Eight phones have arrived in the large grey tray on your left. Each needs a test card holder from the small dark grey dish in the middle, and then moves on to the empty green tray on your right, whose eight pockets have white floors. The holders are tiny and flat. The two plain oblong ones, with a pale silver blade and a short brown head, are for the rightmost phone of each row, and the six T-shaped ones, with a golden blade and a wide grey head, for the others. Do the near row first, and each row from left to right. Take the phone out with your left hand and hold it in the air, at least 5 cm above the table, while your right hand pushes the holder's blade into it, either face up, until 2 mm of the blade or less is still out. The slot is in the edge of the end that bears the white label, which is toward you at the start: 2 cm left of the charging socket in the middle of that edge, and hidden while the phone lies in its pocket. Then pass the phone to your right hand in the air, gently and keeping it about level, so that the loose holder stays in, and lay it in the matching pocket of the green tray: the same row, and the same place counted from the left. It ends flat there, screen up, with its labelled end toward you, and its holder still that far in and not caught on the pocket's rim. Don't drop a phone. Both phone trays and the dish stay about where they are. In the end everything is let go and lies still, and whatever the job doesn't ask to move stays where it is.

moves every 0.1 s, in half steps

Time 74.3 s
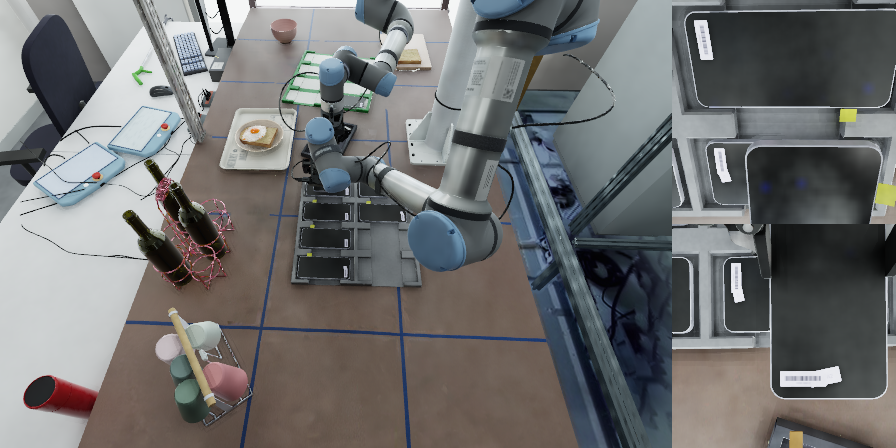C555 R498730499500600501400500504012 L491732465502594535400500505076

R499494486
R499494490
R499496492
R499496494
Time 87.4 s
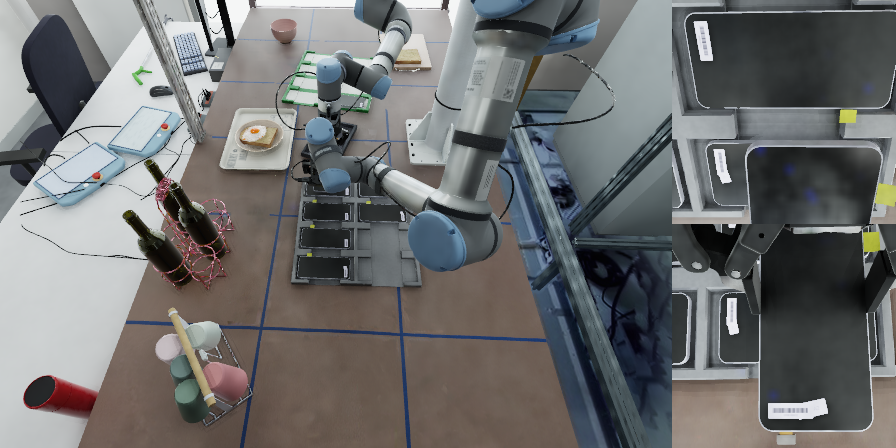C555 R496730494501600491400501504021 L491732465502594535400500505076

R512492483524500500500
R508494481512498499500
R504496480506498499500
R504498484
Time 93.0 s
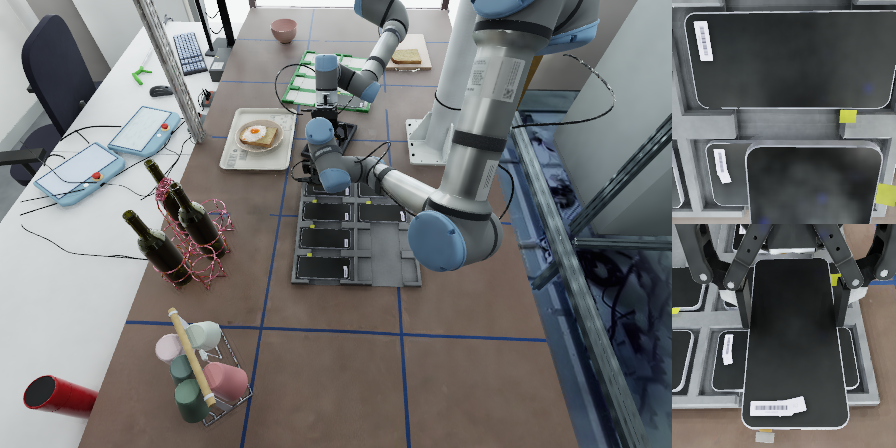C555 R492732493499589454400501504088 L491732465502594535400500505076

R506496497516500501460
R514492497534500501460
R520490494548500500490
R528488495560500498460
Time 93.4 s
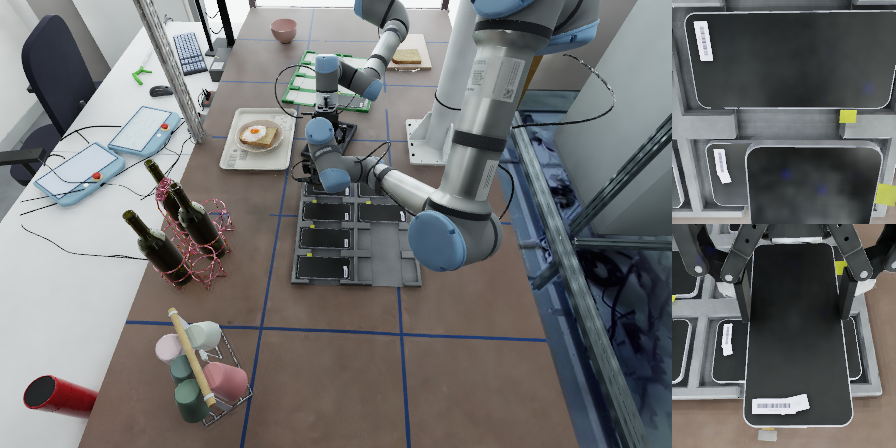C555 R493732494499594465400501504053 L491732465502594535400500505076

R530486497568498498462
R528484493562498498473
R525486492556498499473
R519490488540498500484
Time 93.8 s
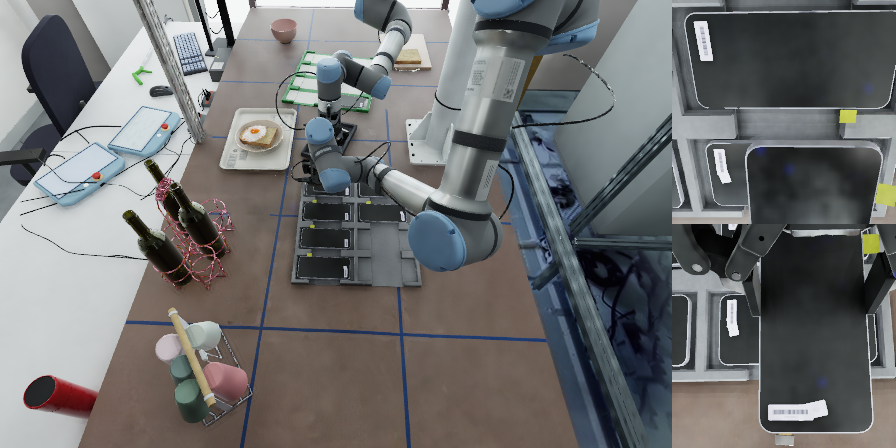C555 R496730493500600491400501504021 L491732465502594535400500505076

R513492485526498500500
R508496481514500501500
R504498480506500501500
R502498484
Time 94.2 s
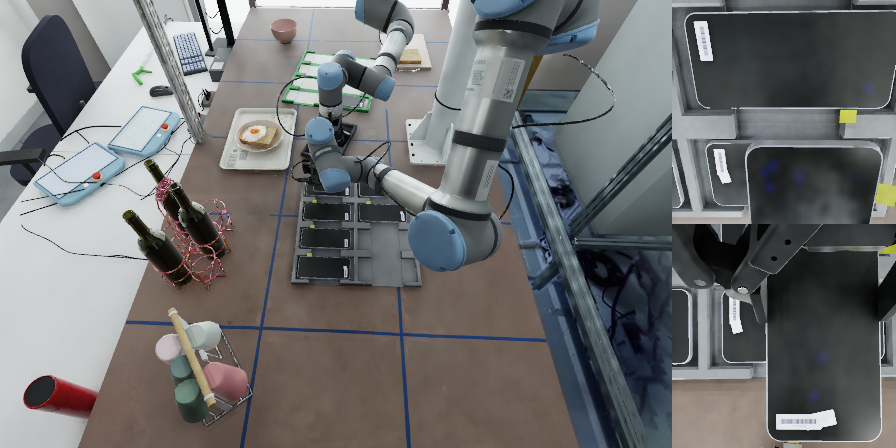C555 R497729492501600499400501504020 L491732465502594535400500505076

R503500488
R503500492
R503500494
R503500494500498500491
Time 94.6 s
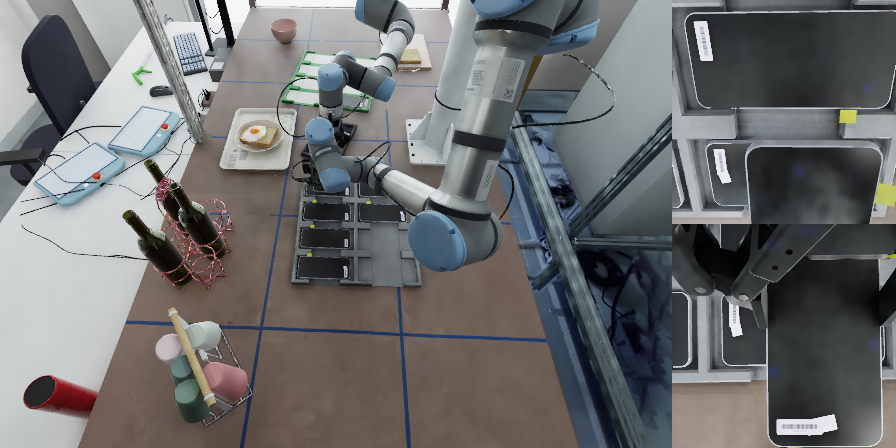C555 R497729491500600499400500504020 L491732465502594535400500505076

R501498494500498500491
R501498494500500500491
hold
hold
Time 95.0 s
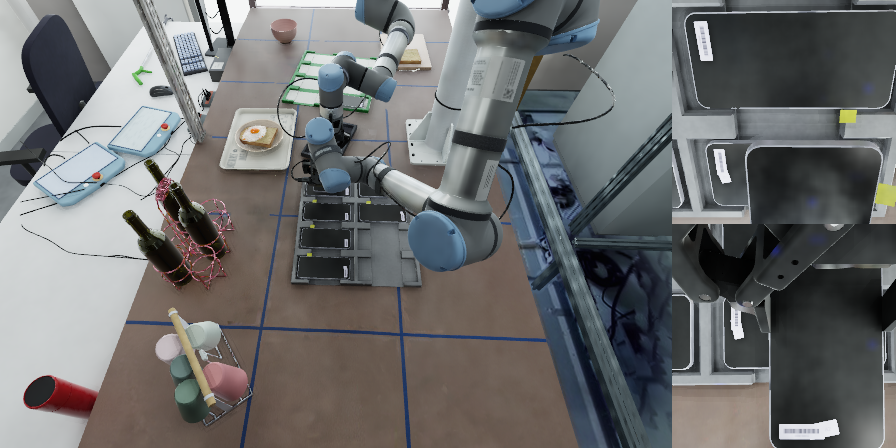C555 R497729490500600499400500504011 L491732465502594535400500505076

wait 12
R500498498
hold
hold
hold
hold
R500500498500500500540
R500500498500500500540
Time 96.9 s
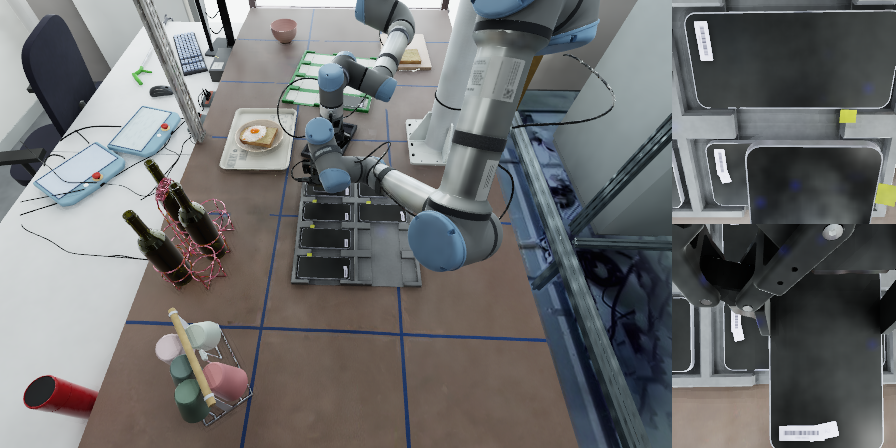C555 R497729490500600499400500504011 L491732465502594535400500505076

R500502500500500500540
R500502502500500500540
R499502510498500500540
R500502518498500500540
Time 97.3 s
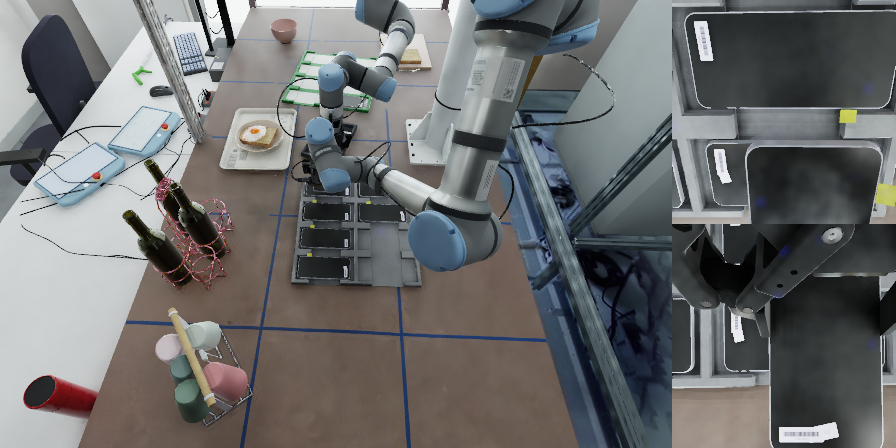C555 R497729490500600499400500504051 L491732465502594535400500505076

R494506521484500501537
R488508521470500501537
R479510516452500502525
R475512512436500502510
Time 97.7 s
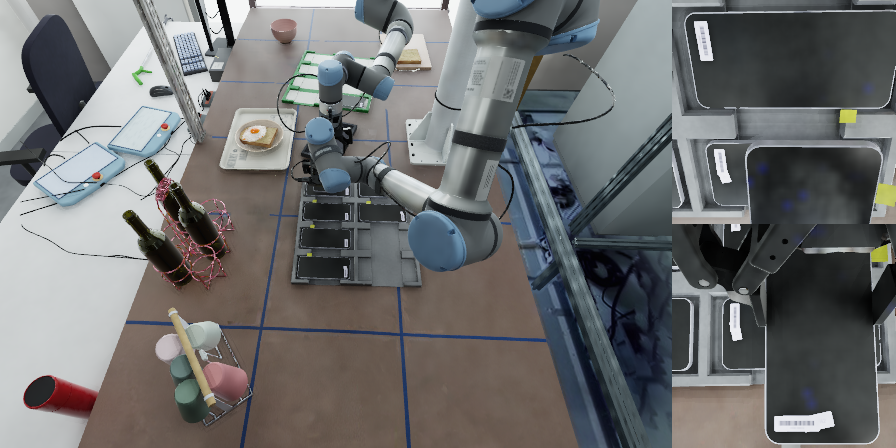C555 R496730492500599488400500504087 L491732465502594535400500505076

R475510510432500502500
R477508508434500502500
R481504508446500503500
R485502507460500502500
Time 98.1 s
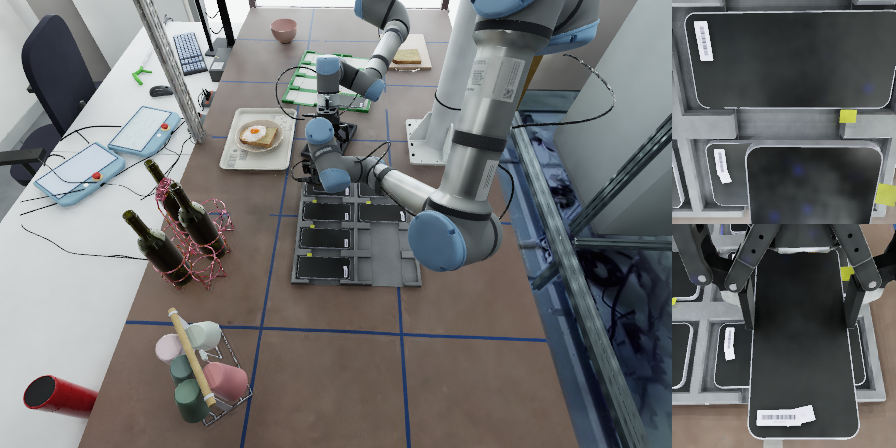C555 R494731492499593464400500504087 L491732465502594535400500505076

R491502507474500502500
R493504509486500501500
R497504506492500501500
R497504506
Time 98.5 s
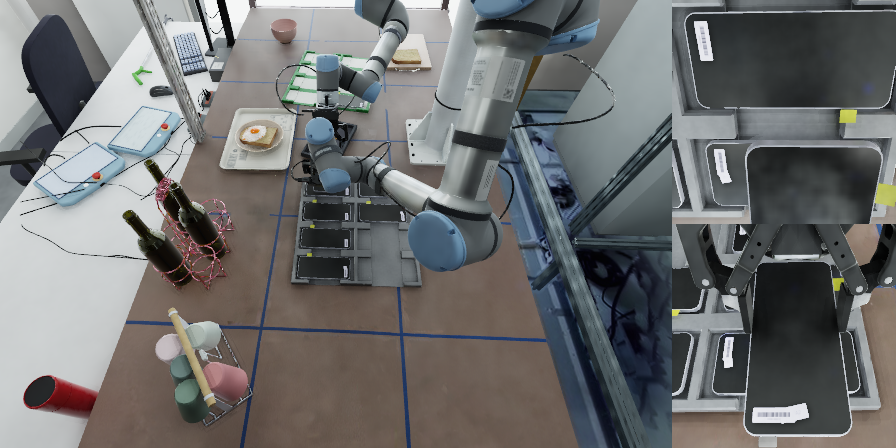C555 R493731492498589454400500503087 L491732465502594535400500505076

R499504506
R499502506
R498502504
hold
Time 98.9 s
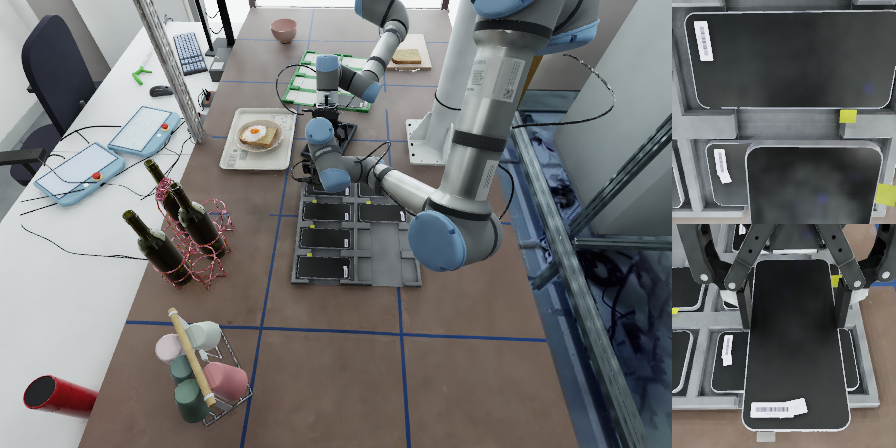C555 R492732493498588453400500504087 L491732465502594535400500505076

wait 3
R501498484
R499496470
R498496432
R499498400
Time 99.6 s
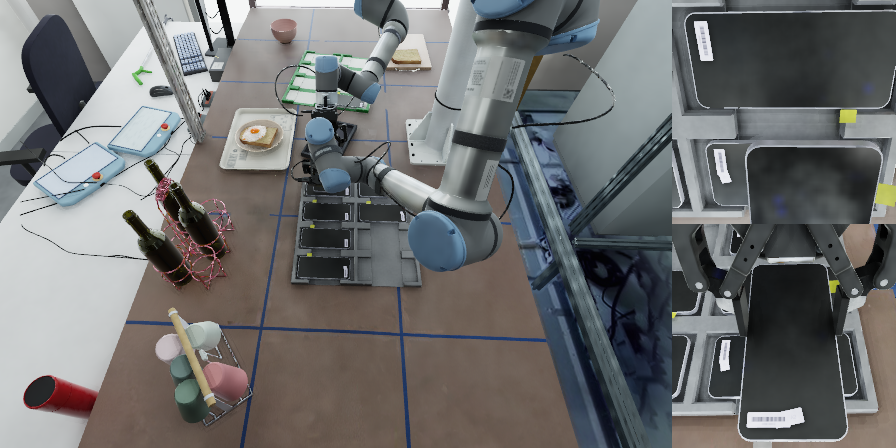C555 R492731490498589454400500504087 L491732465502594535400500505076

R499498386
R499498382
R499498404
R501498424
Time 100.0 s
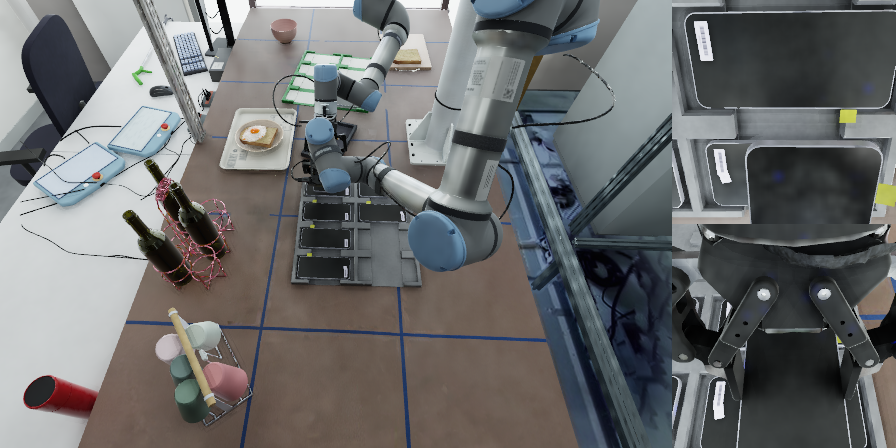C555 R491731477498589454400500504087 L491732465502594535400500505076

R501500450
R503500468
R502500480
R503500488
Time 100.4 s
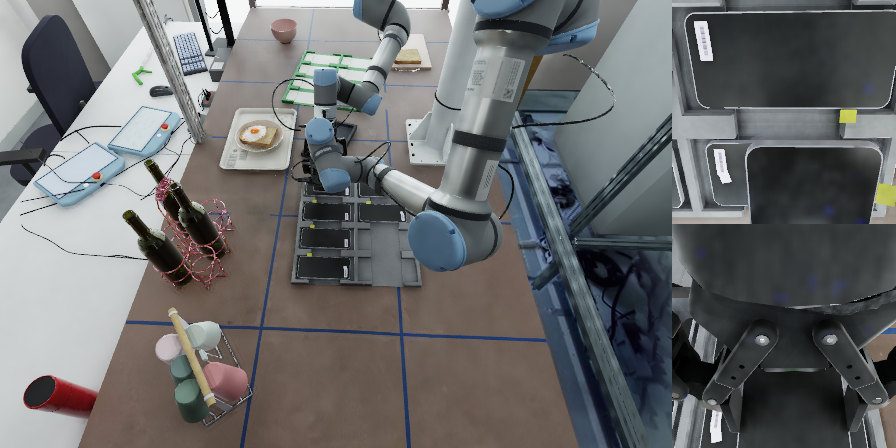C555 R491731473498589454400500504087 L491732465502594535400500505076

R503500492500500502460
R503500494500500502460
R502500496500500502460
hold
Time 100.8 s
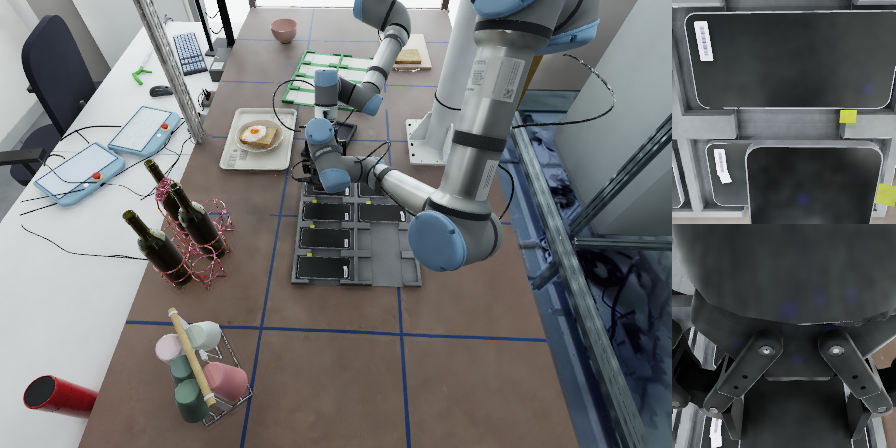C555 R491731472498589454400499504076 L491732465501594535400500505076

R500500500500500500460
R502500500500500500460
R502500500500500500460 L500498500500500498514
L500498500500500498512
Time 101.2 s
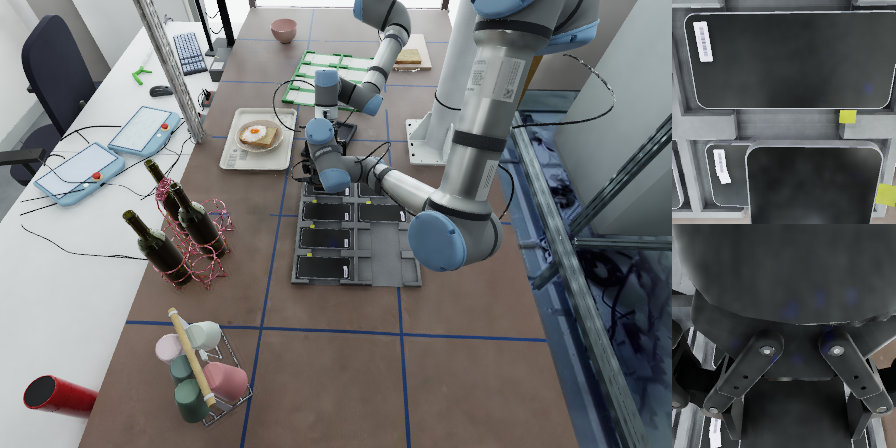C555 R491731472497589454400499504076 L491732465502594535400500505076

L500498500500500498512
L500498500500500498512
L500486496500500500510
L499478490
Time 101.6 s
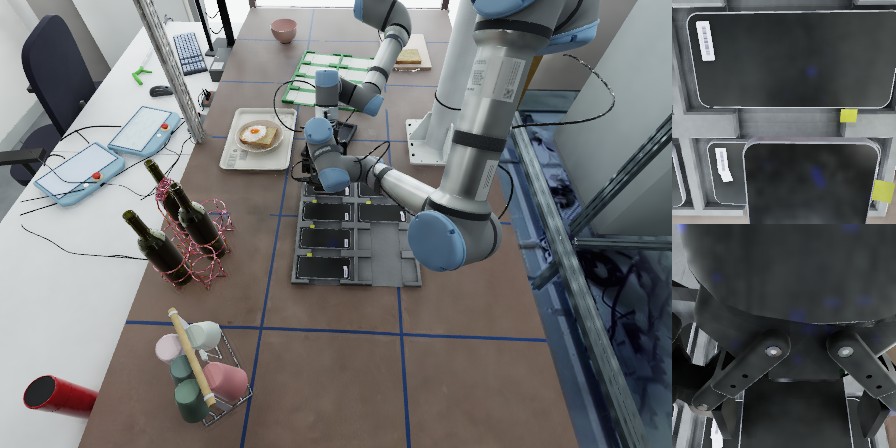C555 R492731472497589454400499504076 L491732465502594535400501505088

R499498512500502500490 L506454477500506500500
R502500522500506500490 L513432467500510500500
R507502550500516498490 L536440458500528500500
R511504575500524500490 L558454452500546500500
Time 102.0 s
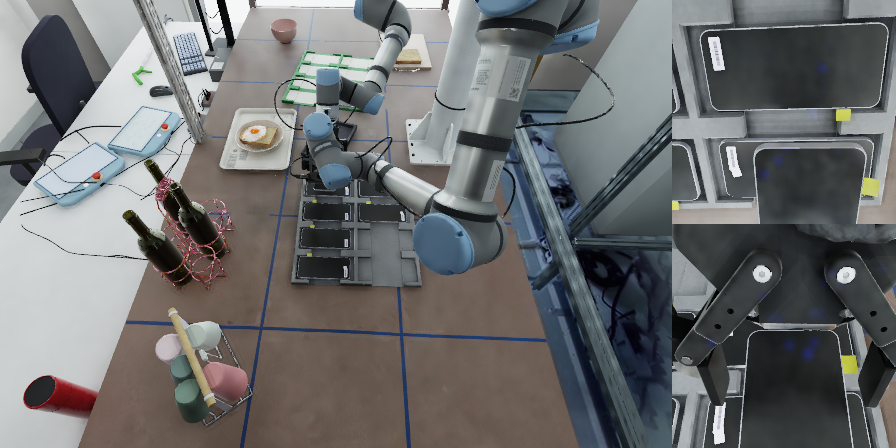C555 R492731473497589454400499505076 L492726463503594535400501508088

R521506613500536500490 L590476447498570500500
R529508642500546500490 L615494443498588500500
R536508671500556500490 L633506439498602502500
R542508693500564500490 L645514436498610500500
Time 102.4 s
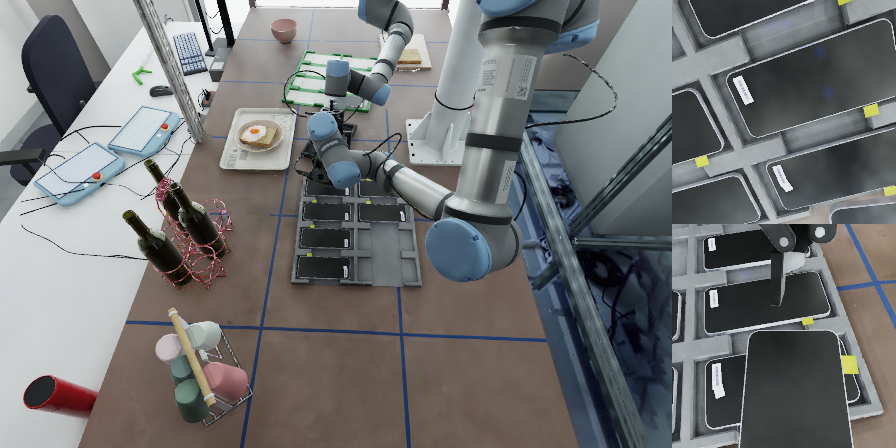C555 R495732490488589455403499524076 L504723456515594531409501542088

R545508707498568500490 L650518434498616500500
R546506713498570500490 L654520433498618500500
R546506717498572500490 L654520431500620500500
R547506719498572500490 L654520431500620502500
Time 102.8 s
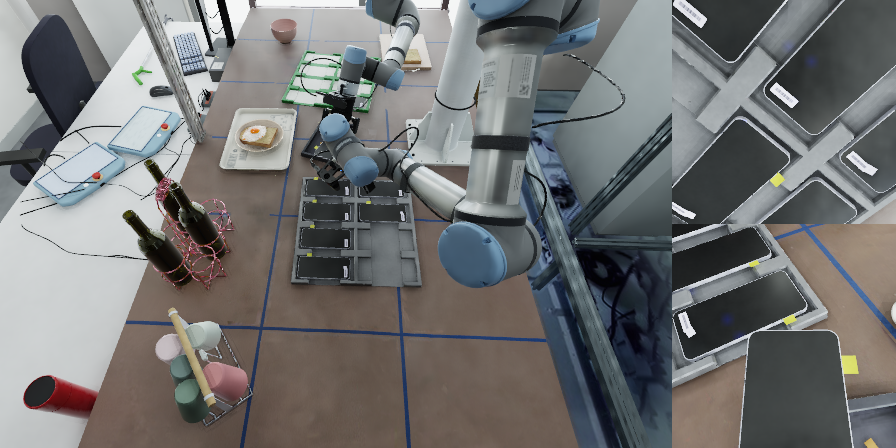C555 R500733515476588460414500551076 L523726448527594519440501580088

R547506719500572500490 L645520434500614502500
R547506719500572500490 L637518439500606502500
R547506719500572502490 L618516447500592500500
R547504719500572502490 L600512453500578500500
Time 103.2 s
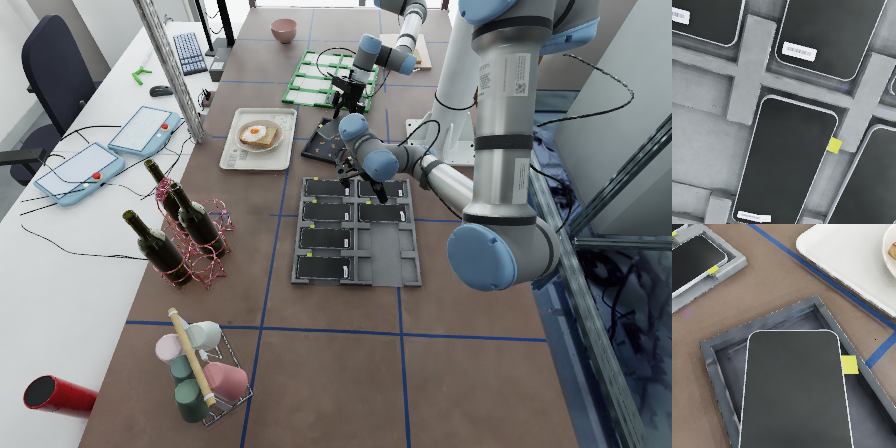C555 R506734541465588469433500574076 L539728441532595506480500598088

R547504719498572502490 L577510463500560500500
R547504719498572502490 L558506473500544500500
R547504719498572502490 L537504483500528500500
R547506719500572502490 L523502490498516500500
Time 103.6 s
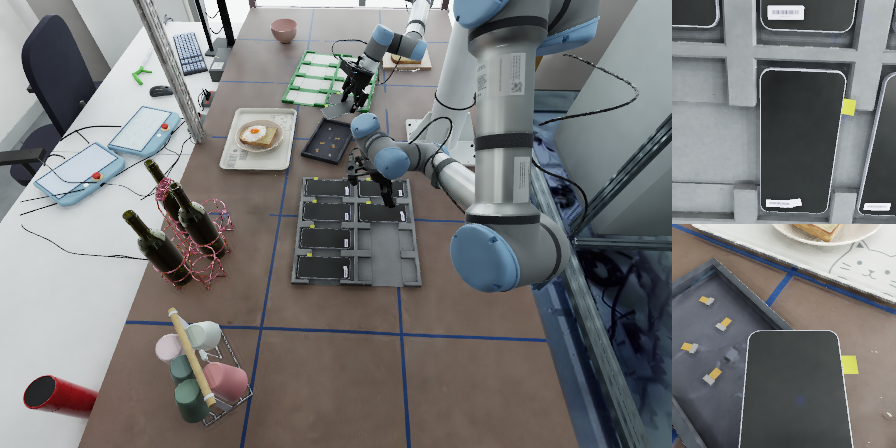C555 R512735567457588481458500591076 L546729437533595500501500600088

R547506719500572502490 L511502493498510500500
R547506719500572502490 L508500495
R546506713500568502490 L504500498
R545506707500566502490
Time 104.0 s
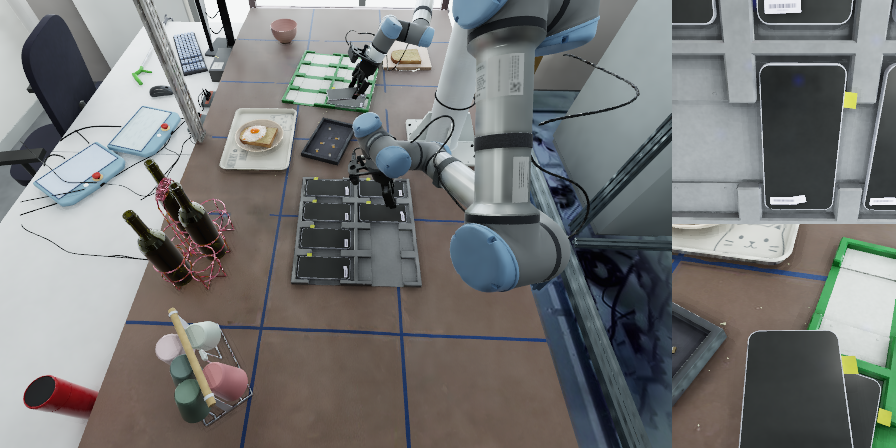C555 R518736593453588494487499599076 L548729437533595498504501600088

R542508687500560502490
R538510669500556502490
R531518640500546502490
R525526614500538502490
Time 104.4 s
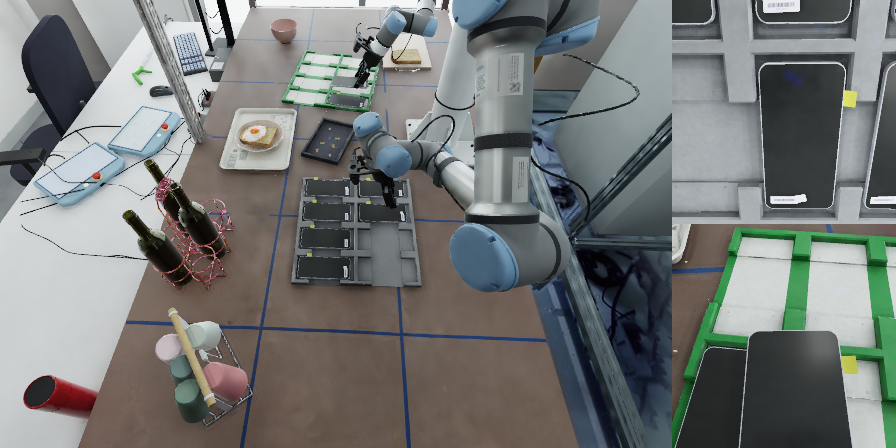C555 R522737614452588506511499599076 L548729437532595498505501600088

R515530579500526502490
R511532551500516500490
R505526530500508500490
R502520518
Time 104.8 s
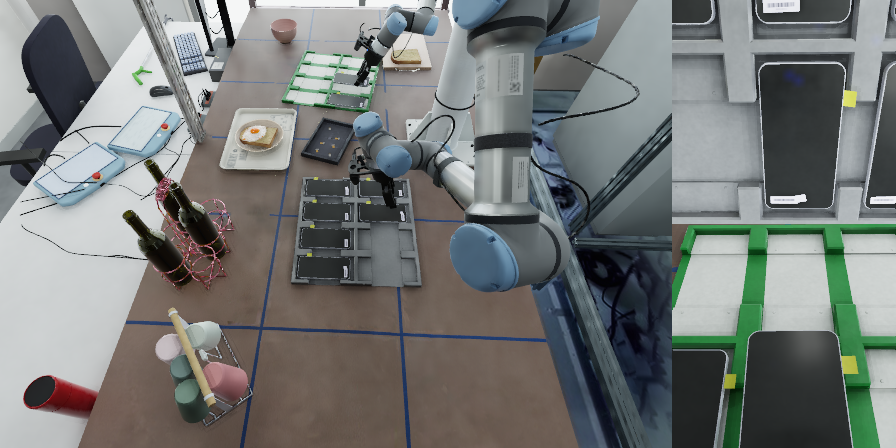C555 R524740621452587509519500598076 L548729437532595498505501600088

R501512510
R501508506
R500506504
R500504504
R500504504
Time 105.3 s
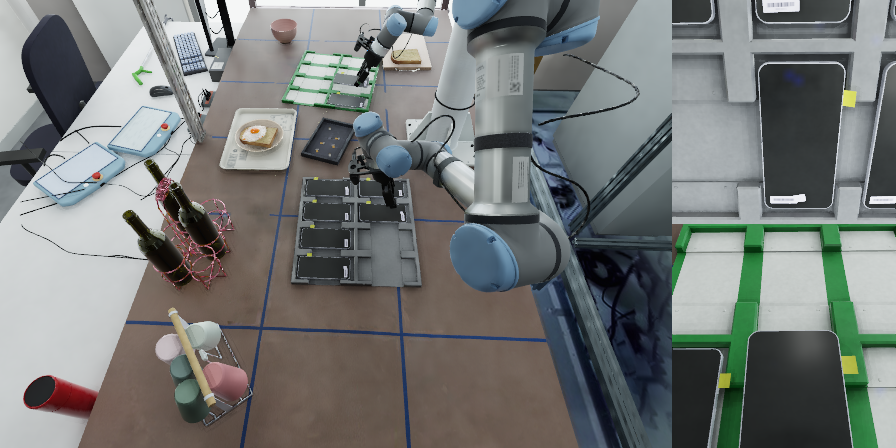C555 R524741622452587510519500598076 L548729437532595498504501600088

R500502502
R500502502
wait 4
R500508500 L492514499
R500514500 L484528499
R500530500 L466562501500500502500
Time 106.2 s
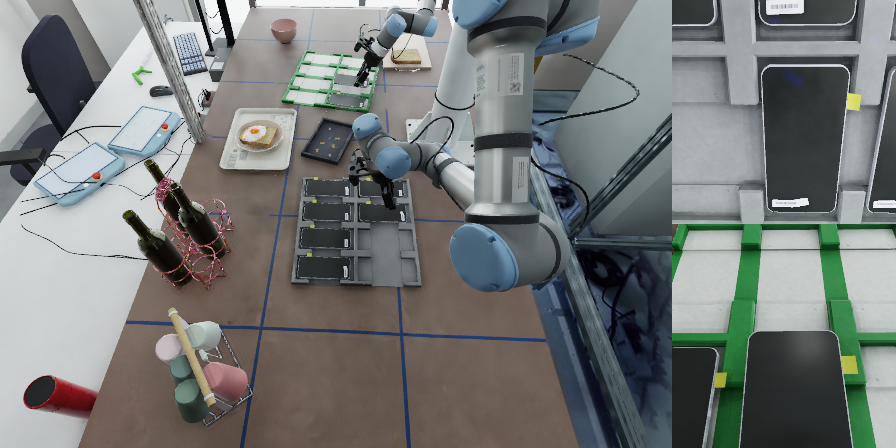C555 R524742623453587510519499598076 L547730436533595497504501600088

R500542498 L448592505
R500544498 L450606505
R500540498 L458612504
R500532498 L472594505
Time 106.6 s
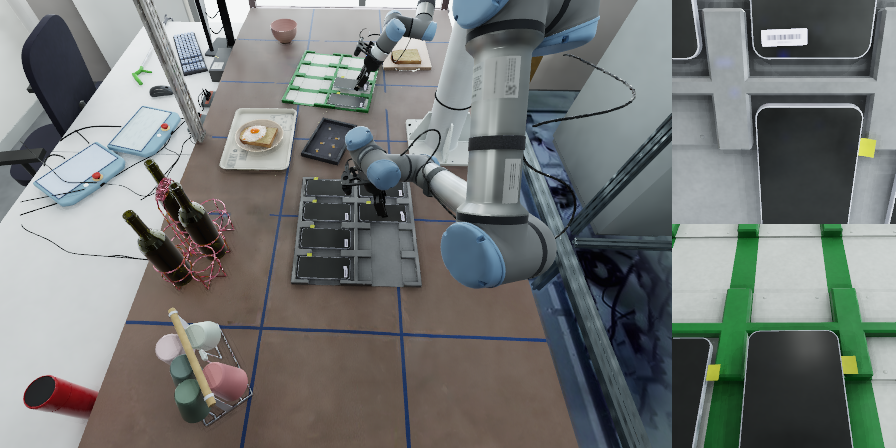C555 R524747623453588510519499598076 L541742436532595497504501600088

R500526498 L484576503
R498516498 L492552505
R498510498 L496532504
R498504498 L498516504
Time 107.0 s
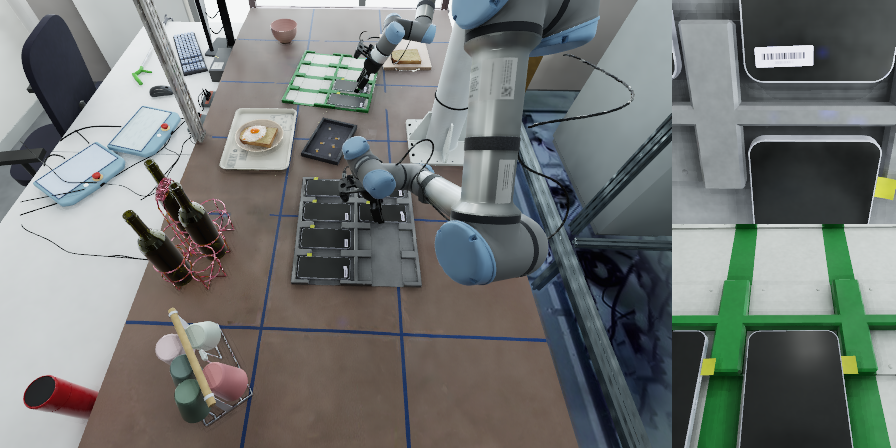C555 R524749623453588510519499598076 L540749436532595497504501600088

L500508504
R498500496498500502514 L500504504500500502460
R498500496498500502512 L500502504500500502460
R500500498498500502512 L500500502500500500460
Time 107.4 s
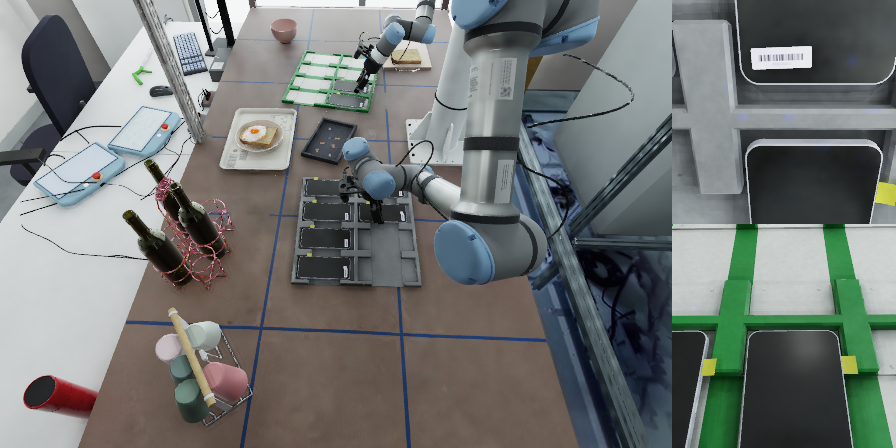C555 R524750622452587509519500598076 L540750437531595498504501600082

R500500498500500500512
R500500500500500500511 L500496498502500500460
L500494498502500500460
L500494498500500500460
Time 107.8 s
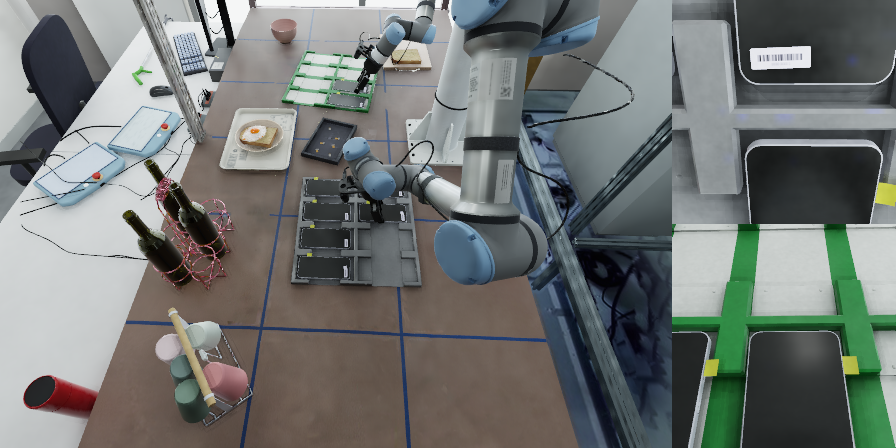C555 R524750622452587509519500598088 L540750437531595498504501600076

L500494496
L500494496
L500496496
hold
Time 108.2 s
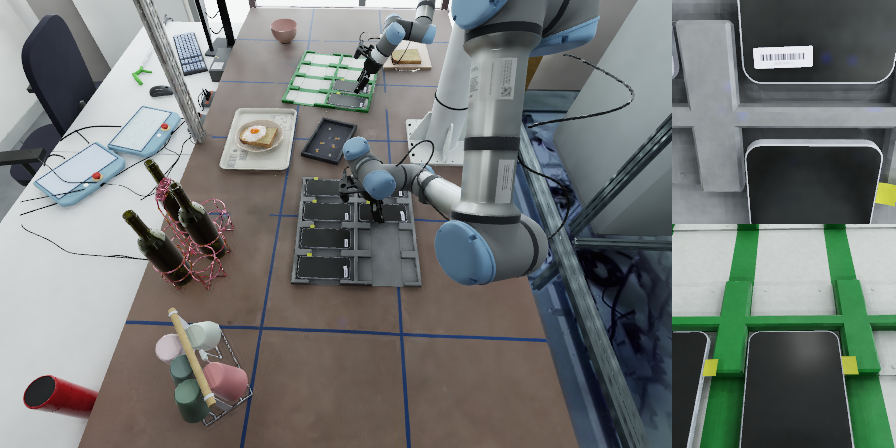C555 R524750622452587509519500598088 L540750436531595498504501600076

hold
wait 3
R500486500 L500488502
R500472500 L500476502
R497438492500498498500 L498440502502498500490
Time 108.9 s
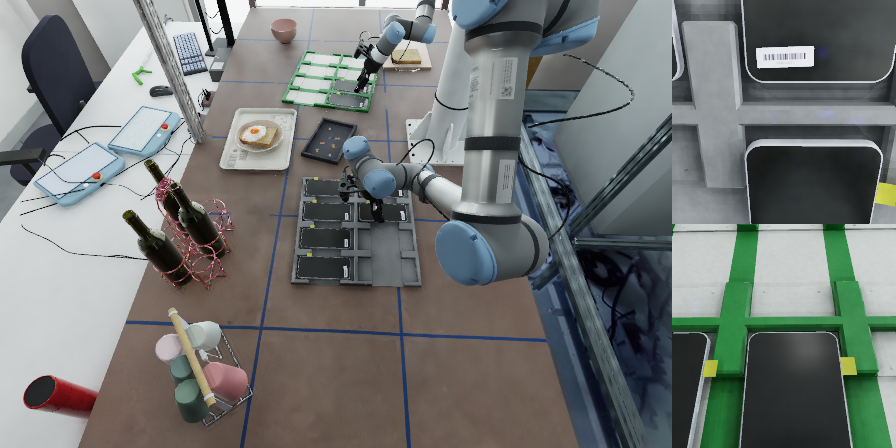C555 R524749622452587509519500598088 L540748436531595497504501600076

R497410486500494498500 L496408502502496500490
R488408459499478494500 L479396512502480500490
R482416435499464490500 L464394521500466498490
R472440396499442484460 L435420540500438498490
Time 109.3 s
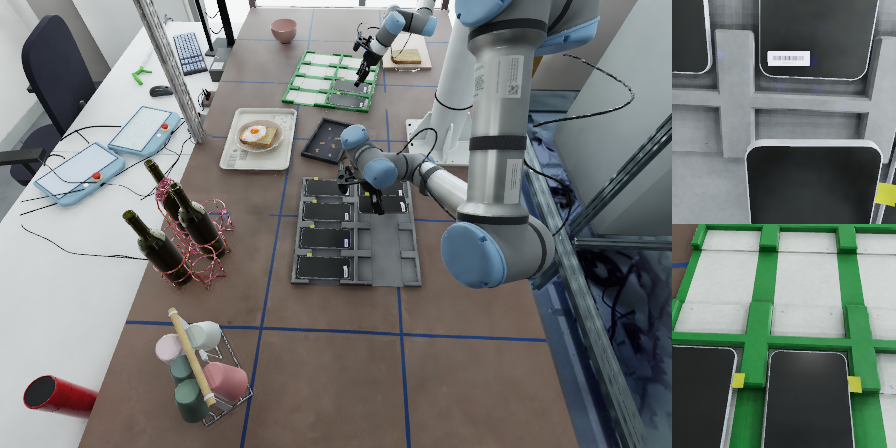C555 R523739619454589506512500599088 L538737437531595500497501600076

R463462365500424480460 L411446555500416496490
R457476339502410478460 L388468571502396496490
R454488326504400476490 L373484578502384496490
R451492318508396475460 L365492583502376496490
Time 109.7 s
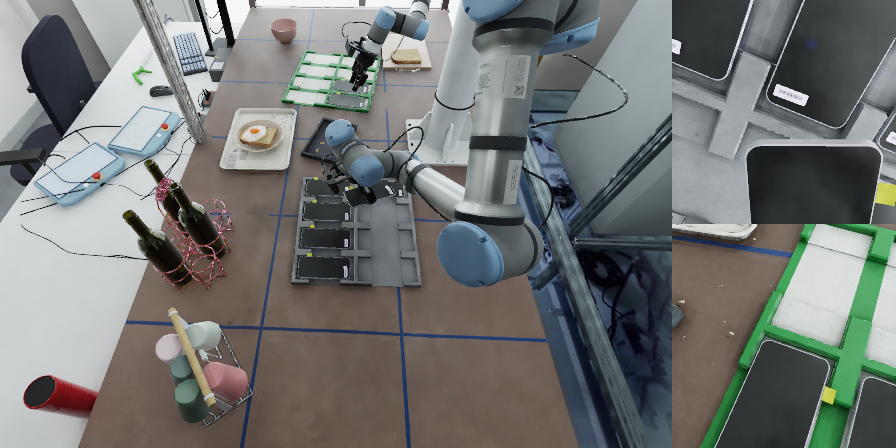C555 R518735601463593492477499597053 L526732445530595513458501591076

R448494314510392475460 L359496583502374496490
R448494314512392477471 L359498583504372498490
R448494314514392479471 L359498583504372498490
R448494314518392480482 L369500579504380498490
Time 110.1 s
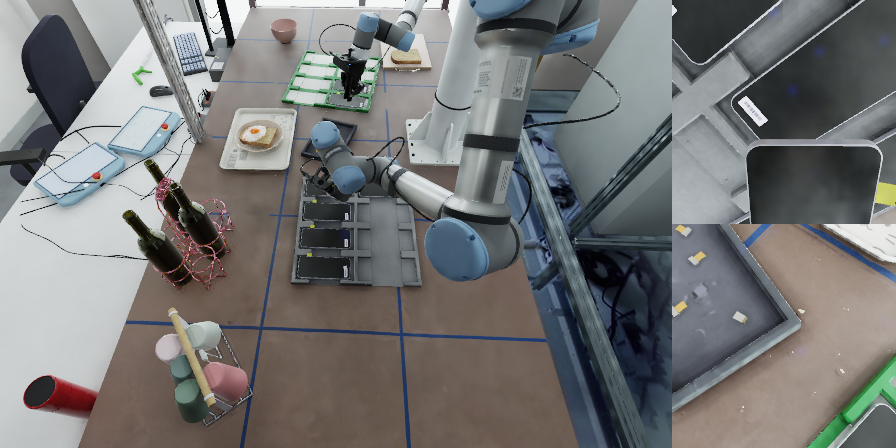C555 R512735579479596484437499578020 L509732455520594527418501557076

R448494314520392482500 L376500572504390498490
R447494316523392484500 L397500562504408498490
R447492316523392486500 L412498550504424500490
R447492318525394490500 L435498538502444500490
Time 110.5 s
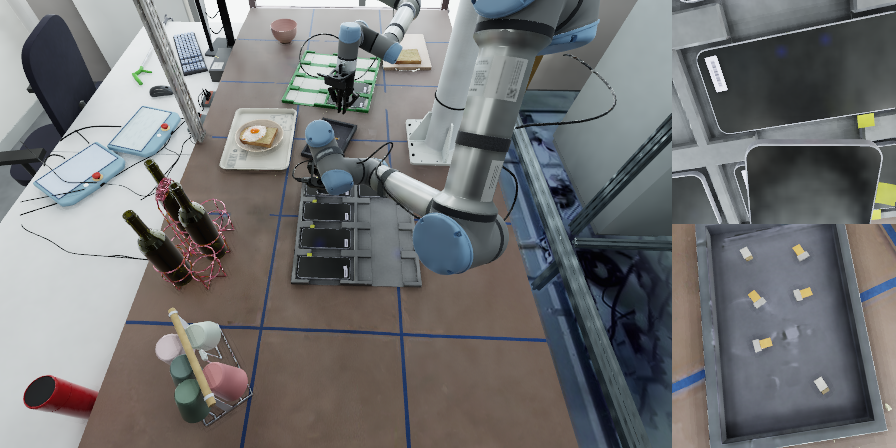C555 R506735556493599487409499542018 L496732462508594534402501520076

R449492320525396492500 L452498529502458500490
R453496336524404496500 L470500519502474500490
R458500349522412498500 L481500512502484500490
R467522383518430498500 L489500507500492500490
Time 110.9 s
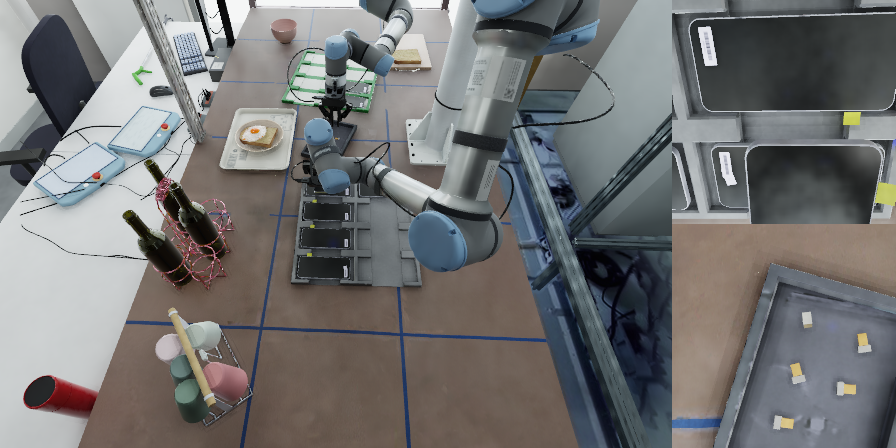C555 R499735537499600495400499502018 L491732465503594535400501506076

R477546408514446501500 L494500505
R486554439510466501500 L496500502
R493554465506480501500
R498540478502490502500
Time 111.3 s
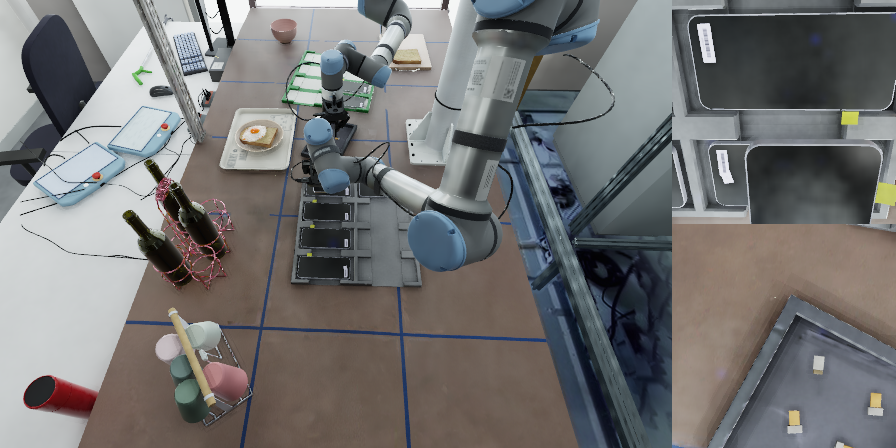C555 R497740528500600500401499485018 L491732465503594535400501505076

R499526488
R501514494
R502508496
R502504496
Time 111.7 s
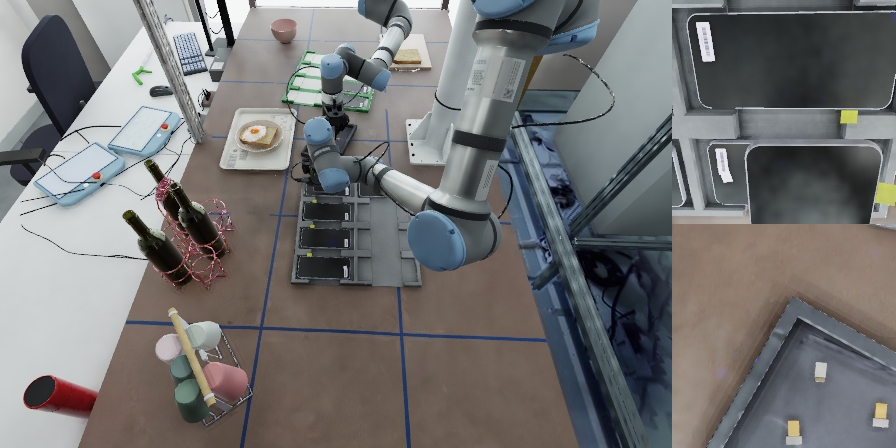C555 R497742527499600500401499483018 L491732465503594535400501505076

R502504496
hold
hold
hold
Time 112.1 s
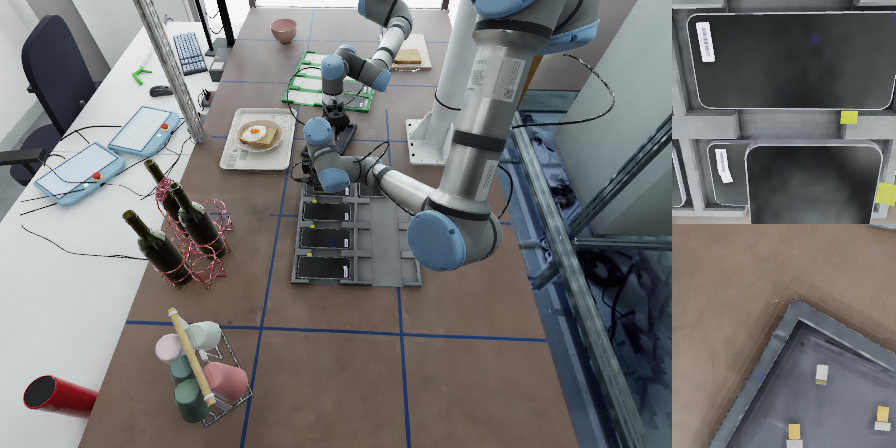C555 R497743527499600500401499483018 L491732465503594535400501505076

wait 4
R498512504
R499524506500498498500
R499532506
R499538506
